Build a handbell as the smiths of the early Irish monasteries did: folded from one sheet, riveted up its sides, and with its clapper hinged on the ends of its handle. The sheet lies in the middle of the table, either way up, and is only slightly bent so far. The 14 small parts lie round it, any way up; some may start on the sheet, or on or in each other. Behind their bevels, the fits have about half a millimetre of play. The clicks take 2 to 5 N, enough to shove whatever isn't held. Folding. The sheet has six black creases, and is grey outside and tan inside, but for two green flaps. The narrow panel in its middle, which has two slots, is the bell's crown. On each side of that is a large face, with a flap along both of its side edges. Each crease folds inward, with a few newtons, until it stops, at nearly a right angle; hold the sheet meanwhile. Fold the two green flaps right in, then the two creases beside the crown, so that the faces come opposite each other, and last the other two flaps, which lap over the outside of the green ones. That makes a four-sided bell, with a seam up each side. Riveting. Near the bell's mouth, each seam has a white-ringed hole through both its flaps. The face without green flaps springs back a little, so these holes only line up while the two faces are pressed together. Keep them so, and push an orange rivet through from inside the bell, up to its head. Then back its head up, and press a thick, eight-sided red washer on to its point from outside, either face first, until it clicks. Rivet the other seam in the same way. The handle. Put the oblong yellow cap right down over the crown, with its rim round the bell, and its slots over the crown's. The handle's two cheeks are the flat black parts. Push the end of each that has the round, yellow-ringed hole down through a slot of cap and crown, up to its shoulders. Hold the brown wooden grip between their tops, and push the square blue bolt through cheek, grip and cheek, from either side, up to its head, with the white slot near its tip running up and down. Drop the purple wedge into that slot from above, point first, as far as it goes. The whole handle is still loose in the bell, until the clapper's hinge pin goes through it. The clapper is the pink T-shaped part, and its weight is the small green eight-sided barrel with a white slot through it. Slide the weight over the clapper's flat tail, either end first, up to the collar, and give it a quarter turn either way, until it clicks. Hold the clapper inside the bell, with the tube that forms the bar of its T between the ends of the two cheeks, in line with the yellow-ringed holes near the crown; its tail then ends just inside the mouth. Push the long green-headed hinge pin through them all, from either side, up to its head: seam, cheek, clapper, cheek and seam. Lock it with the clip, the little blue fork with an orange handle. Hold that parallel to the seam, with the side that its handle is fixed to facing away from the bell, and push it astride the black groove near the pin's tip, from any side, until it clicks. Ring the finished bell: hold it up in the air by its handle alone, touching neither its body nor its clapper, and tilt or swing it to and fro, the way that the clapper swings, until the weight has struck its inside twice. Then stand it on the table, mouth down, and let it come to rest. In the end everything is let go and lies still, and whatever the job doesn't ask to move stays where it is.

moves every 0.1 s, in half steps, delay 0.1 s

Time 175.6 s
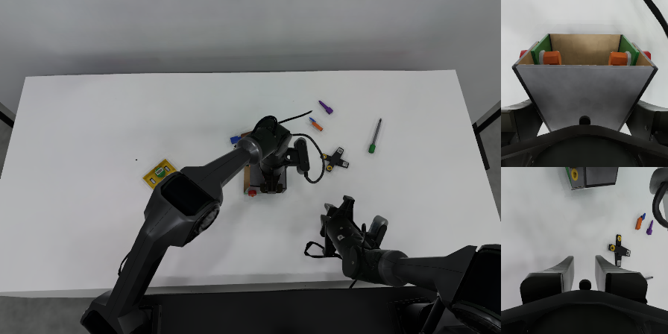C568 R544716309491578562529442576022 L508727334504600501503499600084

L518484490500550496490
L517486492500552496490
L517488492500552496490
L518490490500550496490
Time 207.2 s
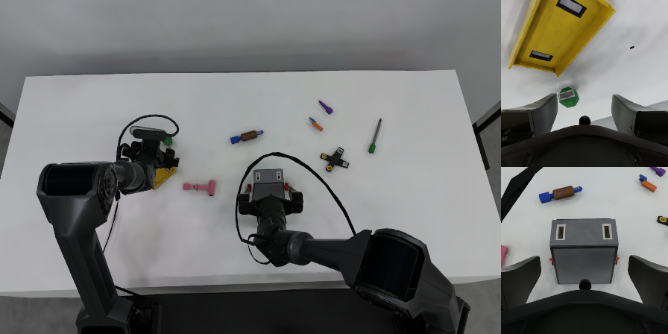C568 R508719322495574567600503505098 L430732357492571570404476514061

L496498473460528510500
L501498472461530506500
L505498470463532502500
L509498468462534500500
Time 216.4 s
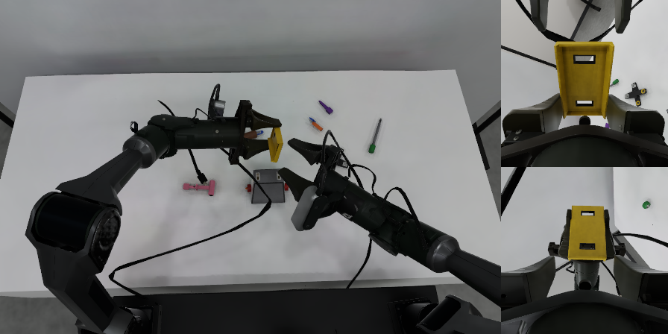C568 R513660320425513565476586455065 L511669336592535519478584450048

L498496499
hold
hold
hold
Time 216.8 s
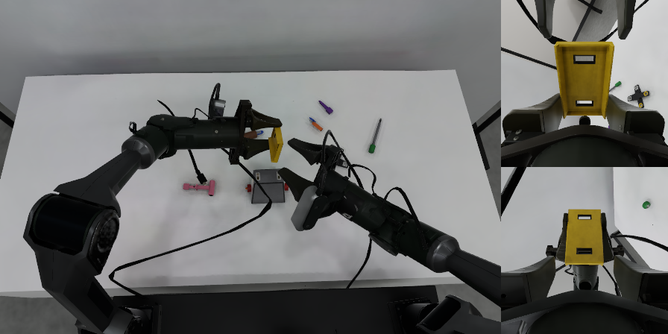C568 R513660320425513565476586455065 L511667335592534518478584451048

R489504514
R475506527
R470506528500498500500
R470504524
R479500515
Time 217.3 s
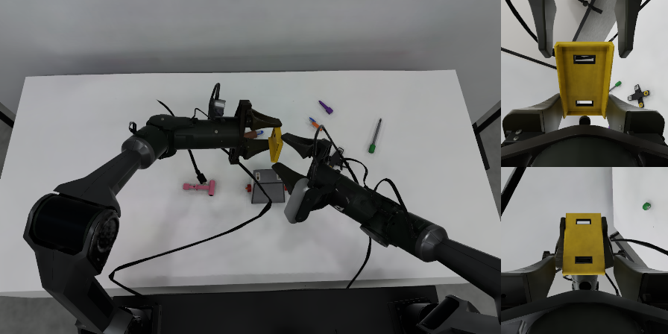C568 R510662324425514564477586454065 L511667335592534518478585451048

R482500510
R489498502
R493496500
R497496498
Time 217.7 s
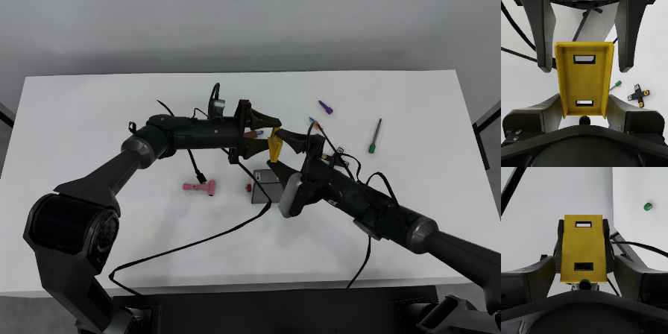C568 R508663326425514564477586454065 L511667335592534519478585451048

R497496498
R497496498502500501460
R497498498502500501460
R497498498502500501460
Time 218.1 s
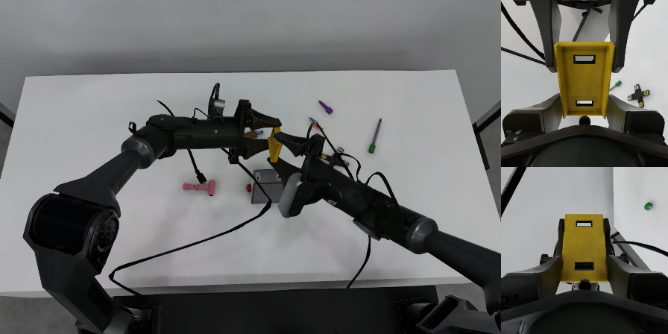C568 R507662326425514564477586454049 L511667335592534519478585451048

R498498499499500502460
R499498497499500502460
R499498497499500502460
hold
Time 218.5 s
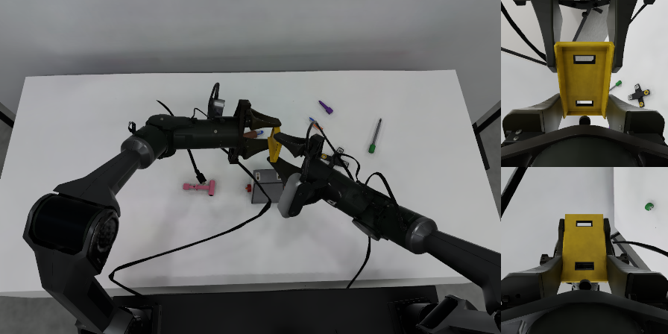C568 R507662326425514564477586454047 L511667336592534519478585452048

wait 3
L501500498497500501514
L501500498497500501511
L501500498500500500508
hold
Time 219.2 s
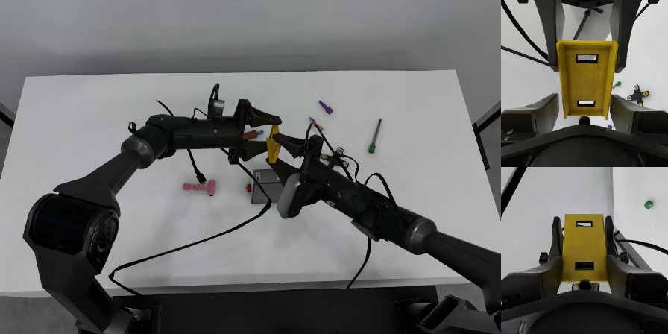C568 R507662326424514564476585453047 L511667336592534518479584450058

R503500502
R503500502
hold
hold
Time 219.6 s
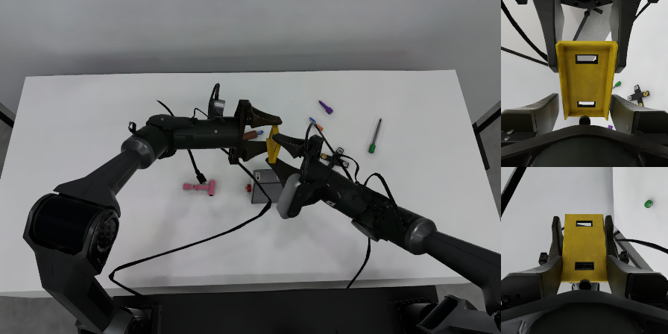C568 R507662326424514564476585453047 L511667335592534518479584451058

L486496500
L471492498
L460486496
L455484492
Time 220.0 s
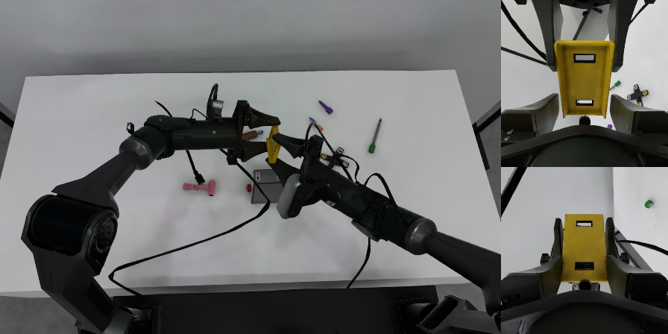C568 R507662326424513564476585454047 L509667335592534519479584451058

L446500499497494505500
L439518506495484511500
R504484505496502502490 L428534508492478516500
R508468510493504503490 L420542513493472519500
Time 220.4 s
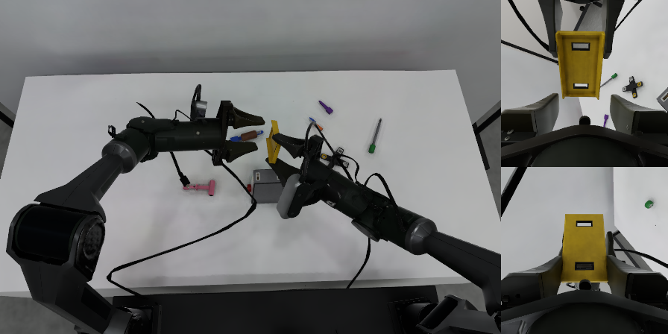C568 R507662326424513564476585454047 L500668335589538524478583448058

R509462513491506503490 L423538512494472517500
R511474519484510506490 L422540510494472517500
R516492522477514509490 L419540505494472517500
R520502525475516510490 L422540502494474517500
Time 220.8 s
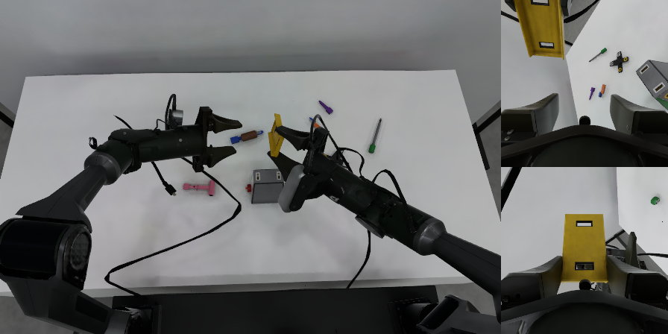C568 R508657327426514566471582451047 L489674336582546534479579443058

R522508526471518512490 L420540499493474519500
R520510527470520514490 L418540495493474519500
R520510525472518513490 L419538493493474519500
R520512525472518513490 L418540488493474519500
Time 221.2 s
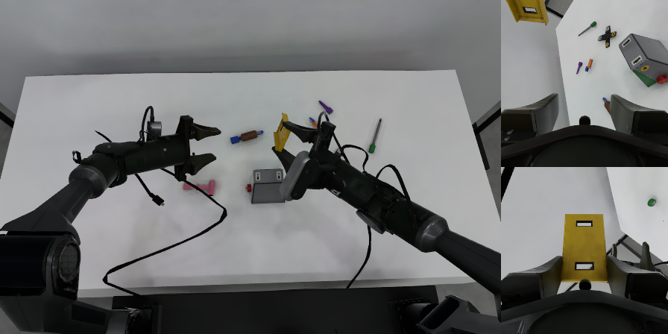C568 R511658331431519570462572443047 L478680336572555543480575437058

R518516524471518515490 L418542483493472519500
R519516522472518513490 L419540481491474518500
R518520521471518515490 L420540477493474519500
R518524521471518515490 L417540473493474519500
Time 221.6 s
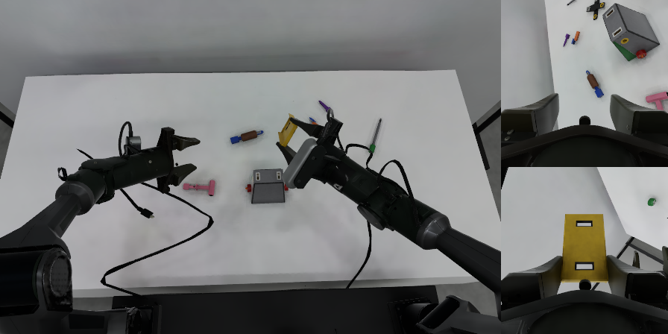C568 R514659333436523573451561438047 L465687333559563550483570431058

R518524521471518515490 L420540470493474519500
R516524520472518513490 L422538466490476520500
R514522519474518512490 L429534466491478518500
R514522516476516511490 L438530470492480516500
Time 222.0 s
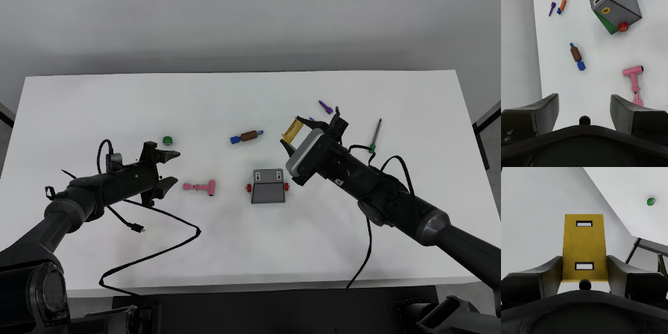C568 R517662336442529576439546435047 L453693327544572554486565425058

R510520514480512509490 L448526474494482513500
R508516510484508506490 L463518483496488509500
R506516509487508506490 L468514487496490509500
R506514509487508506490 L471512486497492508500
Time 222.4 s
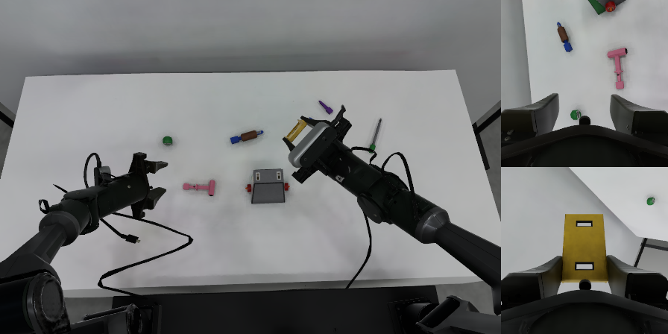C568 R518664337444532577433538436047 L447697323537575555489562422058

R505516510487508506490 L471512486496492507500
R506516509485508505490 L475510487496492507500
R506514509486508503490 L477510488497492505500
R506514509488508504490 L477510488497492505500
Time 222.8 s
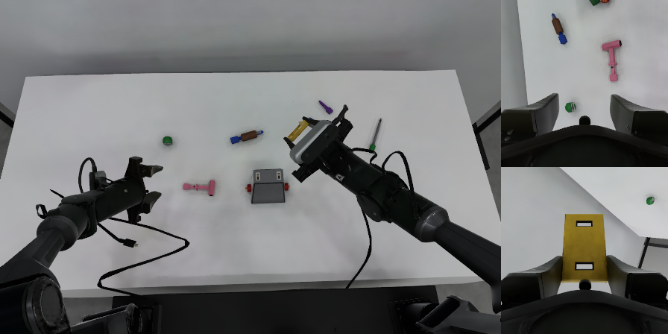C568 R519665338446534577430532436047 L444698321533577555489561421058

R506512509488508504490 L477510488497492505500
R506512509489506502490 L479508491498494506500
R503512507493504500490 L483506494498496506500
R500510507 L488504497
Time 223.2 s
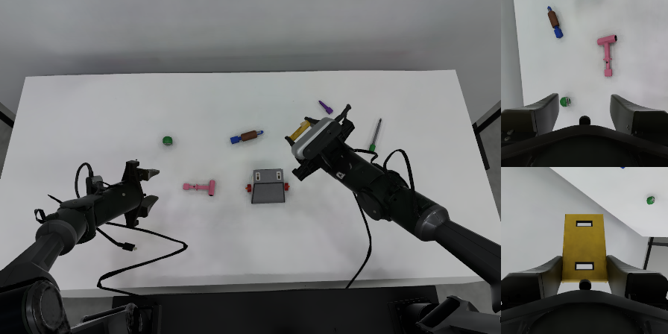C568 R520666338448536577427527438047 L442699320530578554491559420058

R500508504 L489502498
R500508504 L491502499
R500506504 L491502499
R500506504 L491502499
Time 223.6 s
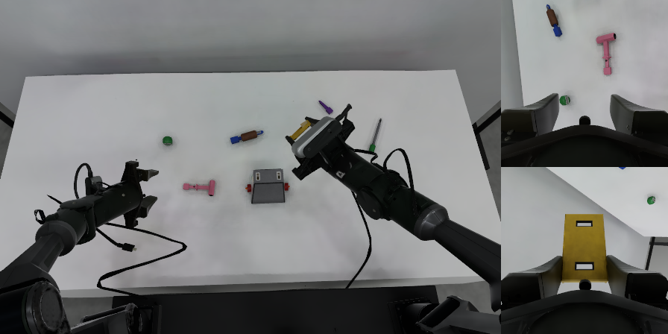C568 R520666339448537577426526438047 L442699320530578555490559420058

R501504503 L493500500
L496500500
hold
hold
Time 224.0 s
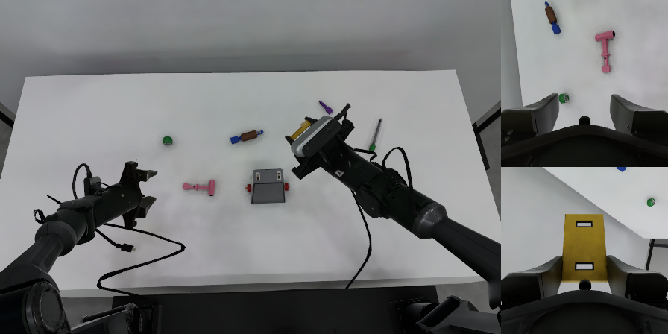C568 R520667339448538577426526438047 L441700319529579554491559420058

hold
R505510503487508509490
R512518508478516516490
R516526508469522523490
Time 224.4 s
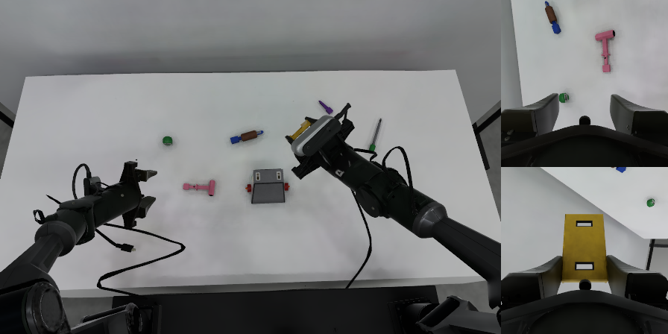C568 R521668339449539577425524438047 L441700320529579554491559420058

R517528506465526525490
R516530505464526527490
R514530504464526527490
R511530502464526527490
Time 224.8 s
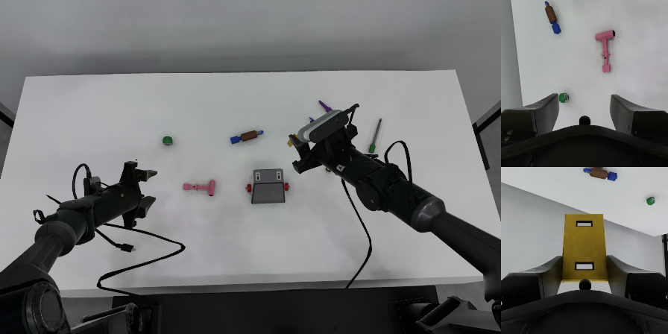C568 R524672341454547575415503447047 L441700320529579554491559420058

R511530502464526527490
R509530501464526527490
R508530498464526527490
R507530497464526527490
